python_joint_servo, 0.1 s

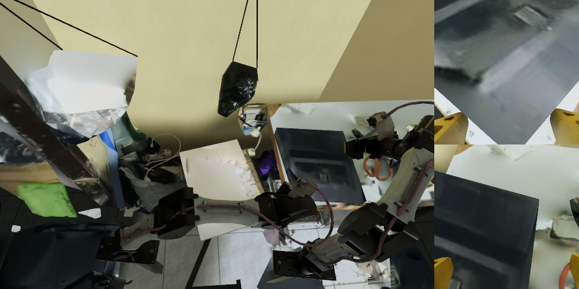R joints -37 90 98 -71 -37 -48, 337 -443 287, 66 26 -71, 35 -94 -2, 94. L joints -79 131 109 -16 -33 -23, 201 -272 140, 65 -54 -53, -64 -77 0, 65. Camera -130 4 916, 55 2 -83, 8 -100 2
right.servo_j([-0.653, 1.572, 1.712, -1.234, -0.640, -0.839])
right.gripper.move(0.094)
left.servo_j([-1.383, 2.290, 1.898, -0.288, -0.571, -0.410])
left.gripper.move(0.065)

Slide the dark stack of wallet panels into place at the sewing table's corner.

left.servo_j([-1.317, 2.363, 2.016, -0.293, -0.531, -0.351])
